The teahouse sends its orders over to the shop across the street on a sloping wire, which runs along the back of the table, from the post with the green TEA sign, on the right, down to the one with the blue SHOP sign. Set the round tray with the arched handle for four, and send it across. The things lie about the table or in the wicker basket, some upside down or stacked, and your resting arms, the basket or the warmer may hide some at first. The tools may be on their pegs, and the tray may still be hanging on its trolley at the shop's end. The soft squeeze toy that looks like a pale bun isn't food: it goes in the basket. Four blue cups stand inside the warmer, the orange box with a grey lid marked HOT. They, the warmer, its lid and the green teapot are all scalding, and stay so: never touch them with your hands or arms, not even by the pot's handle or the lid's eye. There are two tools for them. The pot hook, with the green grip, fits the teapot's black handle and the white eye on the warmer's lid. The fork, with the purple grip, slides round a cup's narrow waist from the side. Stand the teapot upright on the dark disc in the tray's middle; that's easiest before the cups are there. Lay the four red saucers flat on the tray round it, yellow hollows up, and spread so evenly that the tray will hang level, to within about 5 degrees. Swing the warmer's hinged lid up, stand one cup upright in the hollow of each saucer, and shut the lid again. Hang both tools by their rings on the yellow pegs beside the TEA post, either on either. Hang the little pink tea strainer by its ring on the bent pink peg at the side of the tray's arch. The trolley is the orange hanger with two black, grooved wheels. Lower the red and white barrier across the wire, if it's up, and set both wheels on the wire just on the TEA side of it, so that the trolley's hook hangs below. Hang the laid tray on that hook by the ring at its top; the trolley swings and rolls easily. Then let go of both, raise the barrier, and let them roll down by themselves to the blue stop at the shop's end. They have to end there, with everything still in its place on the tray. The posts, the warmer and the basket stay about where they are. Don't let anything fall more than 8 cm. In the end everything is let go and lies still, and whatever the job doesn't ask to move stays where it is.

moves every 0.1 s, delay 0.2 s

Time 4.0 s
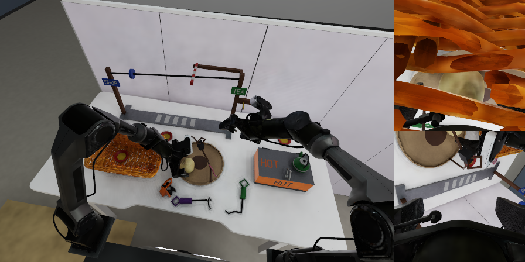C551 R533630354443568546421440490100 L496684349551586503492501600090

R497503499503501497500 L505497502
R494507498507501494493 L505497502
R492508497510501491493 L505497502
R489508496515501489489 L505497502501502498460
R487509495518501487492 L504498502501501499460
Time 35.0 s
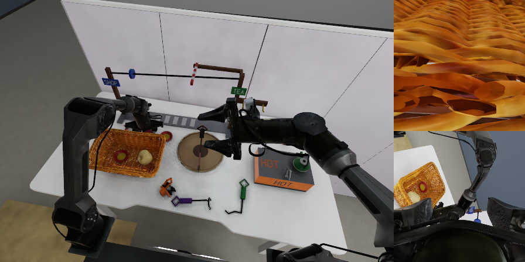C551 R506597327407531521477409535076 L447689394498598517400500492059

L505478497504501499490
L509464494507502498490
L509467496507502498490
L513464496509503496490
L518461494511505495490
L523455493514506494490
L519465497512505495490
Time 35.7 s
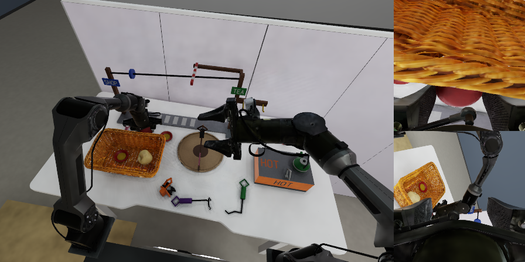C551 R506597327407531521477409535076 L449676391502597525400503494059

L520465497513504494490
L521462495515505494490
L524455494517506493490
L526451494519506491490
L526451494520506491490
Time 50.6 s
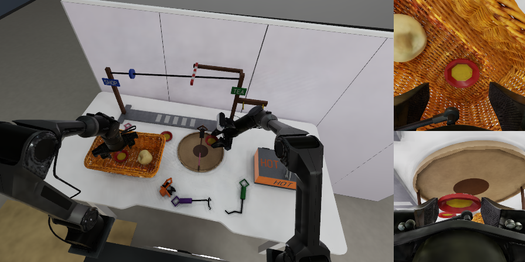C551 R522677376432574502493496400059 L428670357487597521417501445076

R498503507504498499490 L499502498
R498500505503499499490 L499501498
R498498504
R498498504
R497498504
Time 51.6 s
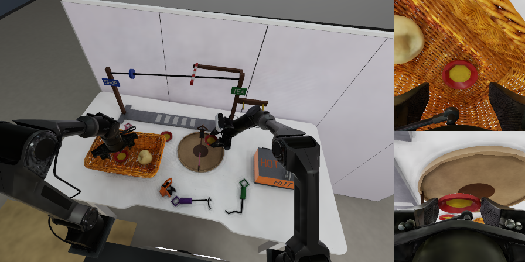C551 R522678378433575503496500400059 L427671356487597520417500445076

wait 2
L500505501
L499511503
L497522505
L497530509
L498529510
L499525510
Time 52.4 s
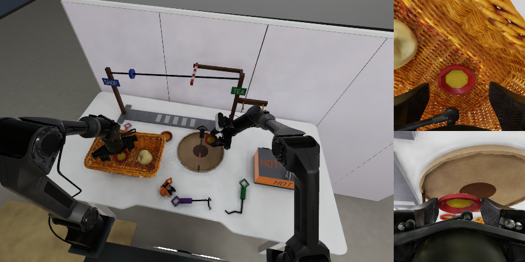C551 R522678378433575503496501400059 L426678356486597518416498445076

L500516508
L500510506
L501505505
L501503504
L502502503
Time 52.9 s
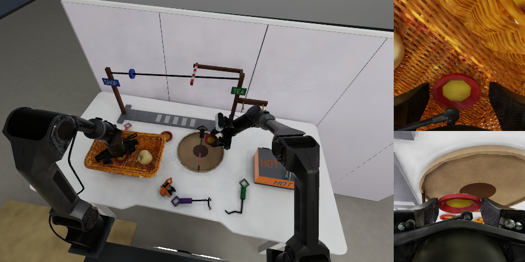C551 R522678378433575503496501400059 L425683358486597519416498445076

L502501503
L502501503501499499460
L502501503501499499460
R502503499 L502501502501499500460
R504507499 L501501503501500500460
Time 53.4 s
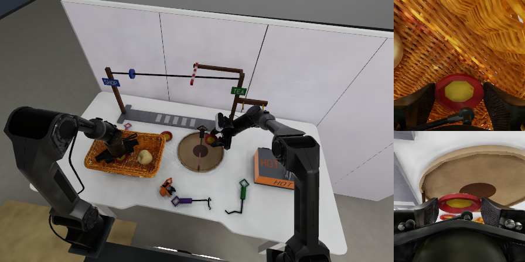C551 R522678378433575503496501400059 L425684358486597519417499445059

R506513499 L502497502501500500460
R508519497 L502492501500501500460
R507517497 L505482502500504500490
R505512498 L508473503500506500490
R502506499 L514464505500509501490
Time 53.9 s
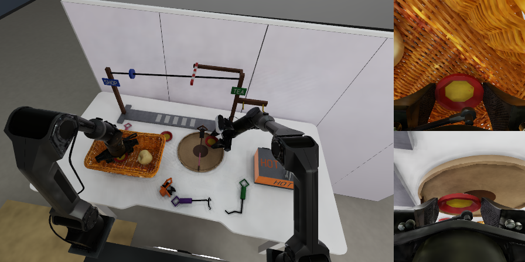C551 R523682378434575503498501400059 L425683358486597520417500445059

R501502499 L519459505500512500490
L516469503500510500490
R501502499499501501514 L518469503500512500490
R501502499499501501510 L521466504500515500490
R501501499500501500508 L519470504500513500490
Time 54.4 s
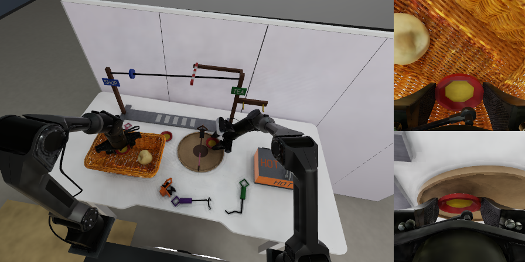C551 R524684378434575503497501400060 L430671361488597521410499456059

L522470504500516500490
L525469505499518500490
R501494501 L532471507500523500490
R502490500 L536475508500524499490
R512482499499501499500 L539484508500525499490
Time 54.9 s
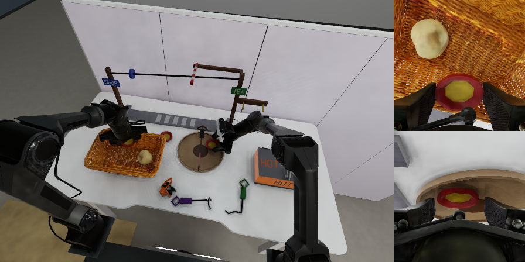C551 R524684377434575503496501400068 L441659364494597523402499481059

R521474497497503499500 L541490509499525500490
R531471494496505498500 L539495508499523500490
R536473491495506497500 L536497507499520500490
R536476490494506496500 L532496505499518500490
R537479490494507496500 L530496505499517500490
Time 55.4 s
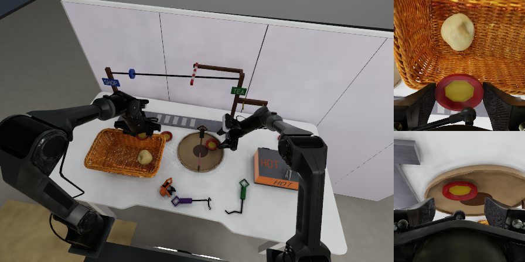C551 R532677377435576505491499400068 L454657369502597524401499510059

R539481489494509496500 L530496505499516500490
R541481489494509496500 L530496505500516500490
R530486491495507497500 L523496503500512500490
R530485491496507496500 L523495503500512500490
R534484490496509496500 L526495504499514499490
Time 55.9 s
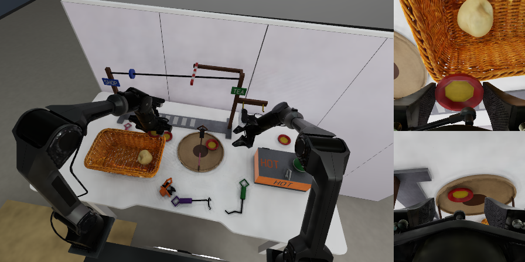C551 R548669375439579508478493403068 L465657372506597523405499531059

R538482489495510496500 L530495505499516499490
R530486491496508497500 L524495502499512499490
R532489493497509496500 L524496502500513500490
R535490494497510495500 L526498503500514500490
R539489494497512495500 L530499504500516500490
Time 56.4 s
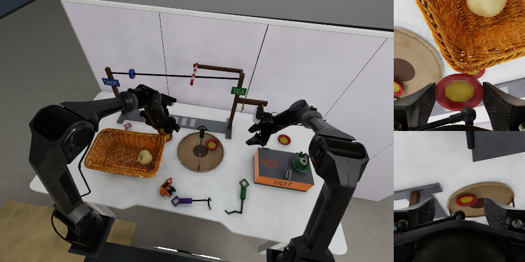C551 R562664373444582512465490407068 L473657375510597521411499546059

R544493498497514495500 L530503504499517499490
R545497501497515495500 L528506503499517499490
R543500503498515495500 L526508503499517500490
R544502507499516494505 L524512502500516500490
R545504510500516494505 L523515502500516500490
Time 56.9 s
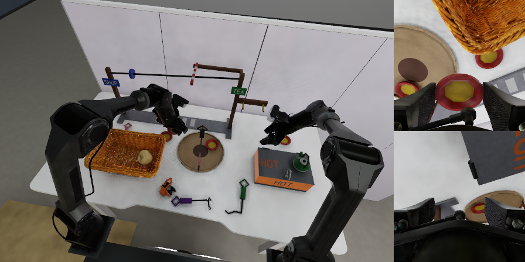C551 R579663372452586519446489416069 L484662378514597518425499566059

R546506512500516494500 L522517502500516499490
R546509512500517494500 L523517504501516498490
R546510512501517494500 L523517505501516498490
R543510511501515494500 L522515505501515498490
R532507509501511495500 L518508503501511498490
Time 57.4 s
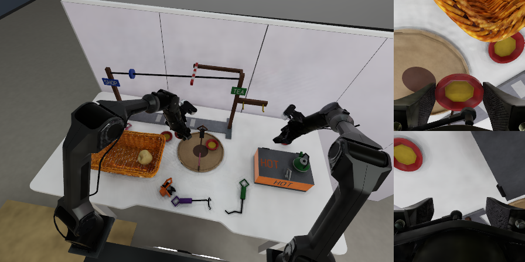C551 R597666376463589529429493430073 L490672380517598513440500580059

R526505507501509496505 L516505502502509498490
R523504506501508497505 L516504502502508498490
R523504507501508497500 L515503502502508498490
R521504506501507497500 L514502502501507498490
R518503505501506497500 L513500501501506498490
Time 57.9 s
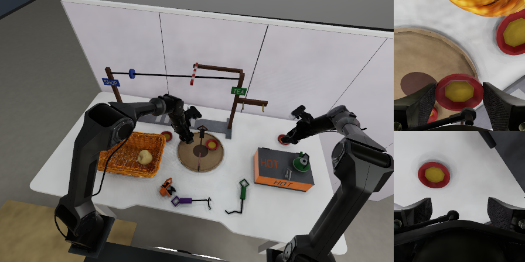C551 R606668379470589534421496439077 L494678381518598511449500586059

R515502504500505497500 L512498501501504498490
R513502504500504497500 L511498500501504498490
R513501504501504498500 L511498501501504498490
R513502504501504498500 L511498501501504497490
R513502504501505498500 L511497501501504497490
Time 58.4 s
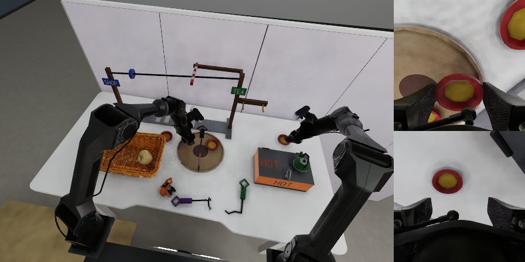C551 R611669380474590536417498444077 L496680381518598510453500588059

R510501504501504498500 L510496500501503498490
R507500503 L508494501501502498490
R505499502 L508493500
R504499502 L507493500
R504500502 L507493500
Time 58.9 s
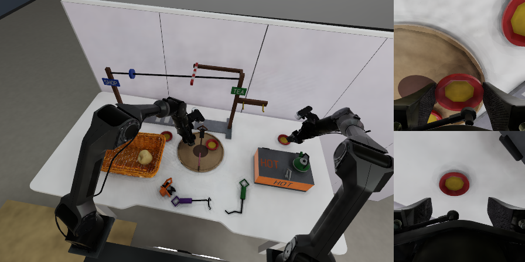C551 R612670380475590537416499446077 L496681381519598509455500589059

R504500502 L507493500
R504500501 L506494499
R502500501 L504495499
L502496500
L500496500
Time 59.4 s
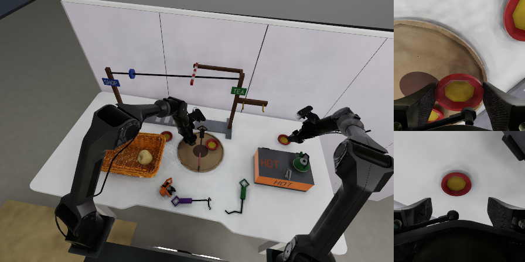C551 R613670381477590537415500447077 L498681381521597510456501590059

L500497500
L500498500
hold
hold
R499504502
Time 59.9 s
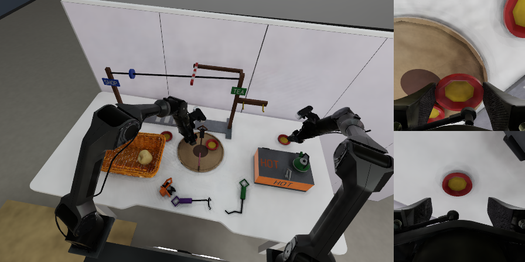C551 R614670381477590537415500447077 L498680381521597510456500590059

R498509504
R495520508
R492528512
R489533515
R487533517
R489527515
R491520512
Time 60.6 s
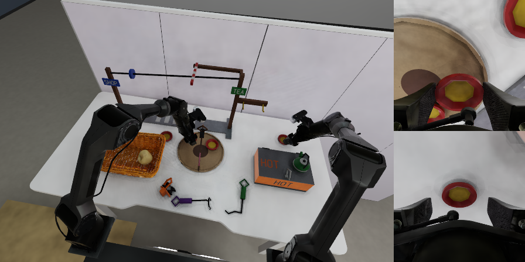C551 R612683385478590536415500448077 L498680381521597510456500590059

R493511509
R494505507
R495501505
R496499503
R496499502
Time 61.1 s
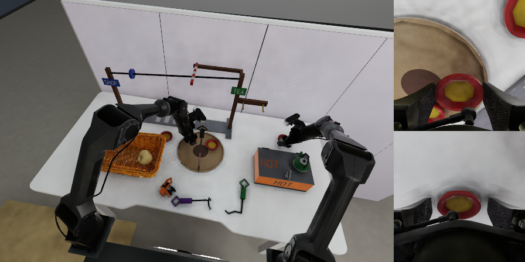C551 R611688387478590537414500448077 L498680381521597510456500590059

R496499502
R496499502500499501460 L499504500
R497500501500499500460 L499507500
R498500500500499500460 L499513500
R499501499499500500460 L499519500
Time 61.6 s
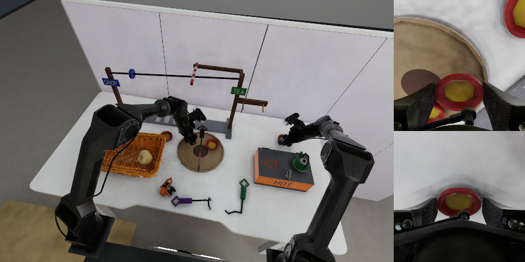C551 R610687388478590537415501447059 L498680381521597510456500590059

R499497499499500500460 L498520500
R498493498500500501460 L498518499
R491485496 L498513499
R485477494500499500490 L498510499
R475471492500498500490 L498509499500500501514
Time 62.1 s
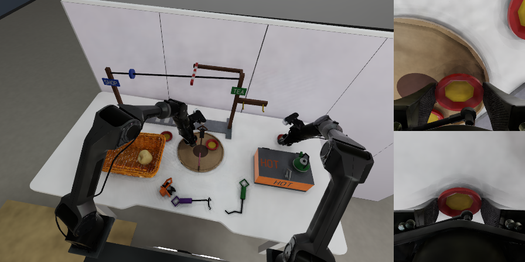C551 R609687388477590537415500447059 L499683381521597510456500590059

R468469490499497500490 L498509499500500501510
R469474489499497500490 L498509499500500501507
R468477487499497500490 L497509499
R467478486499497500490 L498508498
R465477485499497499490 L498505499
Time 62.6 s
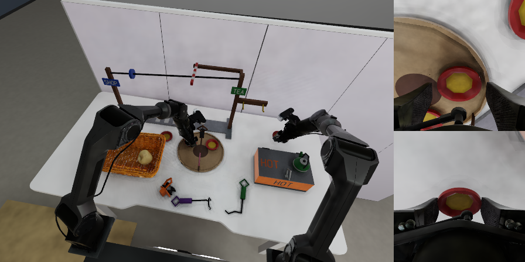C551 R597677385475590536417500444059 L499684382521597511456500590069

R476483490 L499502500
R477483490500498499490 L499498500
R474482489500498499490 L499495500
R469479487500497499490 L499493500
R477483492 L499493499
